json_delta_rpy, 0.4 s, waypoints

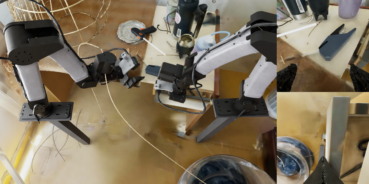R 69 -139 -28, 1 12 -99, 98 -22 -1, 0. L 178 18 41, 41 -80 -44, -91 -40 -13, 90. Camera -280 5 748, 44 1 -90, -1 -100 -2

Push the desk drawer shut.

{"right": {"position": {"x": 19.6, "y": -4.7, "z": -5.0}, "rotation": {"roll": 0.7, "pitch": -0.3, "yaw": 1.1}}, "left": {"position": {"x": 4.6, "y": 5.2, "z": 13.5}, "rotation": {"roll": -5.0, "pitch": -1.9, "yaw": 2.1}, "grip": 0.96}}
